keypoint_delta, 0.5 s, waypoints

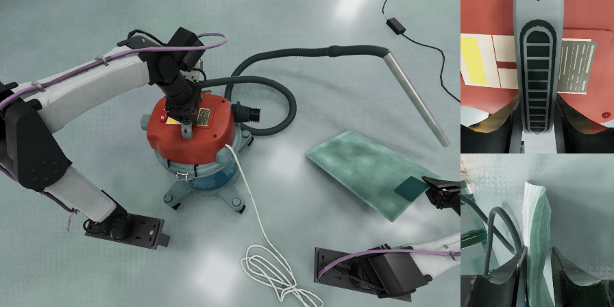R 603 862 280, -4 49 87, 11 87 -48, 24. L -165 561 383, 4 96 26, 98 0 -18, 28. Camera 1000, -8 90 44, 100 9 0

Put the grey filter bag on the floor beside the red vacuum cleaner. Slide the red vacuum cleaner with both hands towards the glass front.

R512584497517483503512445532 L499496505473498512527498502
